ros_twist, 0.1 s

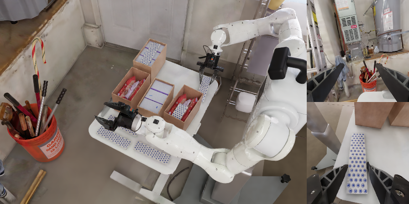R 321 -258 18, -7 58 -81, 99 13 0, 45. L 642 249 201, 100 7 -1, 7 -98 -17, 84. Camera 144 737 1211, 26 -51 -82, -89 -45 0

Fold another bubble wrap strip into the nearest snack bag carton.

right_twist: {linear: {x: 0.004, y: 0.011, z: 0.204}, angular: {x: -0.05, y: -0.02, z: -0.19}}
right_gripper: {position: 0.034}
left_twist: {linear: {x: 0.000, y: 0.000, z: 0.000}, angular: {x: 0.00, y: 0.00, z: 0.00}}
left_gripper: {position: 0.084}
